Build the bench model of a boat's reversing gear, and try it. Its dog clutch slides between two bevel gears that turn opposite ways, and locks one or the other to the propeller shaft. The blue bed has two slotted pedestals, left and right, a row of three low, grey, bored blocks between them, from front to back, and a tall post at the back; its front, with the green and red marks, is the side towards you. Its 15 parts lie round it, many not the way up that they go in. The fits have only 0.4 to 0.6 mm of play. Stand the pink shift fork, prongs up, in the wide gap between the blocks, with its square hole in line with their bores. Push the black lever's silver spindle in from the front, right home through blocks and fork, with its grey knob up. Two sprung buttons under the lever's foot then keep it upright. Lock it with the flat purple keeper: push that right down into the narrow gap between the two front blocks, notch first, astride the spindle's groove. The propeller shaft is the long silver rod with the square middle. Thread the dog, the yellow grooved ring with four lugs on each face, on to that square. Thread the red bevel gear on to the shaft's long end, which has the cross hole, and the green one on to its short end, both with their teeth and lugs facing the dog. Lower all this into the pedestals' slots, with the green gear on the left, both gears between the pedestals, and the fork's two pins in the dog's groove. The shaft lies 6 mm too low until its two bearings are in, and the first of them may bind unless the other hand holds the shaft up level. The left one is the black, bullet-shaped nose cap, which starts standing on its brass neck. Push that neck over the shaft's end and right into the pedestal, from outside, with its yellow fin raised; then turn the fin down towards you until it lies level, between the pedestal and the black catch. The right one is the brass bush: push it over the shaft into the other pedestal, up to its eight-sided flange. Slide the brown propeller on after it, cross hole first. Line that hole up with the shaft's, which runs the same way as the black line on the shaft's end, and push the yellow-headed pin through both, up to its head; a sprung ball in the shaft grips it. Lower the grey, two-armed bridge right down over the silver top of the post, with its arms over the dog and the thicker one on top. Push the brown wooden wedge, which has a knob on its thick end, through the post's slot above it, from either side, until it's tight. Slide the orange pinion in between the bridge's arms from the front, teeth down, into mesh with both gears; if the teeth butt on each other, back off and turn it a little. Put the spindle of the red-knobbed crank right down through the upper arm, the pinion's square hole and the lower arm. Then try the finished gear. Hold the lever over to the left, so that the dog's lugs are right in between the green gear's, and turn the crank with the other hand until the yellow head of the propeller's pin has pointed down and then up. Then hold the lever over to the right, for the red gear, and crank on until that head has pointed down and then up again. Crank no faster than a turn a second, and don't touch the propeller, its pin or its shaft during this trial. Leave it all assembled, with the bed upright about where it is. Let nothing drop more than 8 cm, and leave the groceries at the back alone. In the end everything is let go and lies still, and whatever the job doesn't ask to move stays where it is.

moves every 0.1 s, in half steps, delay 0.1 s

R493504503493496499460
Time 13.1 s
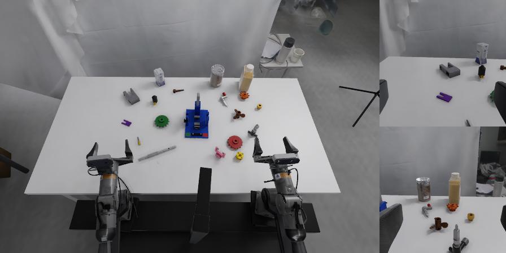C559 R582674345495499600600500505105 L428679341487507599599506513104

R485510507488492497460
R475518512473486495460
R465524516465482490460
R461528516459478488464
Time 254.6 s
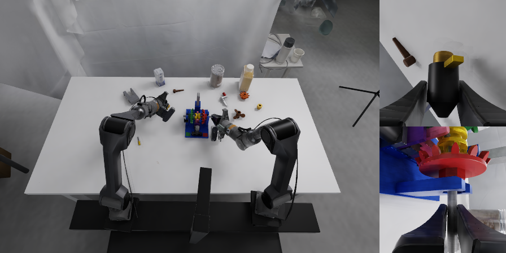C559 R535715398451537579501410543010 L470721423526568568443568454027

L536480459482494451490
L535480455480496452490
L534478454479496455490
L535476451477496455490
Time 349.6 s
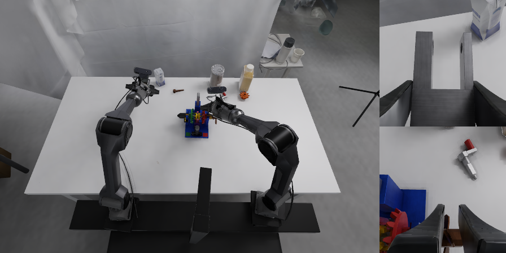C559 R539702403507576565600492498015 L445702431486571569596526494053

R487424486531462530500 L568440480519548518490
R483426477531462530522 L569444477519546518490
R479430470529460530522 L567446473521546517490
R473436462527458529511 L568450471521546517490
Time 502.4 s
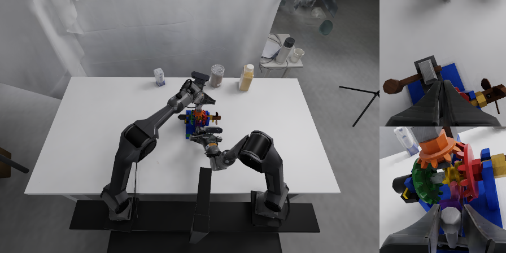C559 R517716381472534590592535515023 L517689405522582552592500462000

hold
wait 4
L500486496
L501472488502502499500
L498462481
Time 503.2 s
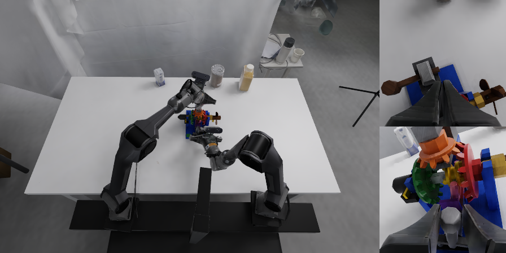C559 R517716381472534590592535515023 L518689404523582553592500461000

L493458475
L484454483502494499540
L476458496503486501540
L468478517503472501540
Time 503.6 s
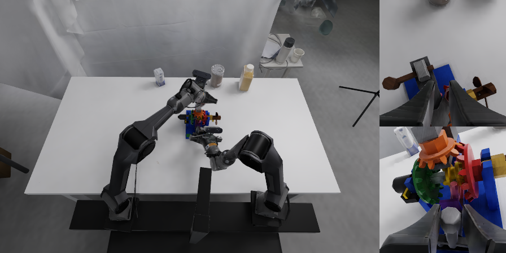C559 R517716381472534590592535515023 L518684402523581554592499461022

L464496532503462503540
L462506542505454502526
L460514543505452502509
L465514534505460502500
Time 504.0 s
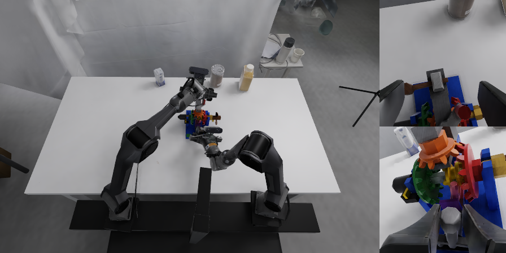C559 R517716381472534590592535515023 L515682408513578561598499480072

L468514526503468501500
L478518515503482501500
L485522507503492501500
L487526501
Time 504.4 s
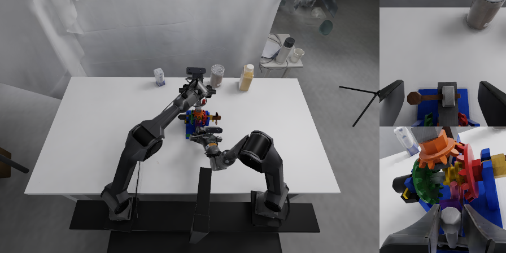C559 R517716381472534590592535515023 L513685412504576564600499495072

L491522500
L491512500
L489506501
L488506499
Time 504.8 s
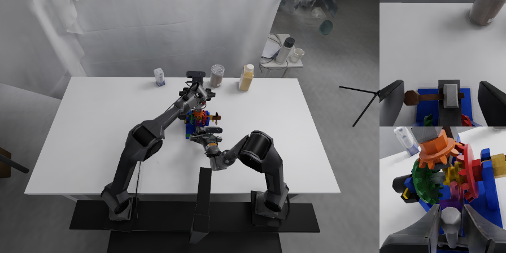C559 R517716381472534590592535515023 L513690412504576565600499495072

L487506500498496501500
L485504500
L482504499
L484502499
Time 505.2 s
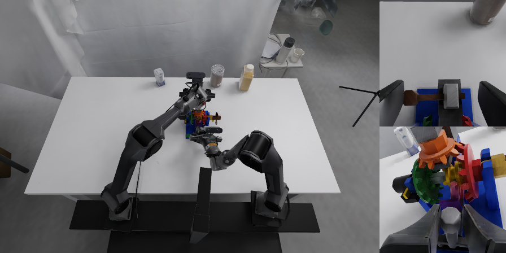C559 R517716381472534590592535515023 L513691412504576565600499495072

L484502499
L484502499
L484502499
L484502499
L488502499
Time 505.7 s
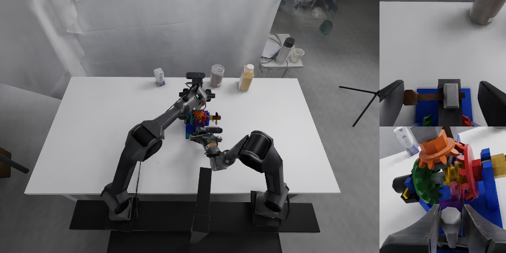C559 R517716381472534590592535515023 L513691412504576565600499495072

L488502499
L491502500
L491504500
L493504499
